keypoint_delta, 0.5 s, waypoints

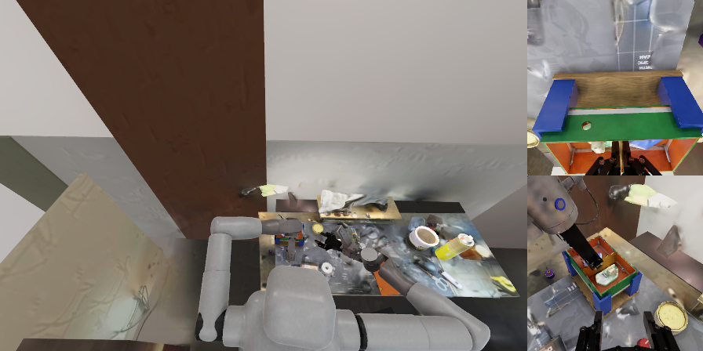R 285 1036 461, -64 50 59, 68 -1 74, 49. L 138 1112 528, 3 94 35, -100 0 10, 3. Camera 1197, -1 76 65, 100 1 0

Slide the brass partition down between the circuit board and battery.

R500500500497500497503500504 L500501502488502498511502496
